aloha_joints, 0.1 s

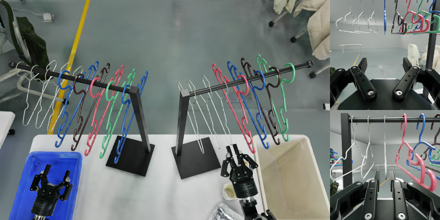R joints 3 -32 64 98 40 28 9, 446 -247 418, 92 28 28, 29 -96 0, 21. L joints 12 34 -76 -76 -61 -41 26, 389 393 335, 95 -25 20, -25 -97 0, 79. Camera 159 -25 1223, 48 2 -88, 2 -100 -1
[0.208, 0.594, -1.335, -1.335, -1.070, -0.709, 0.462, 0.91, 0.044, -0.566, 1.114, 1.715, 0.699, 0.481, 0.166, 0.24]

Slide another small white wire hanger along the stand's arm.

[0.208, 0.594, -1.335, -1.335, -1.070, -0.709, 0.462, 0.92, -0.057, -0.592, 1.115, 1.731, 0.684, 0.544, 0.157, 0.47]
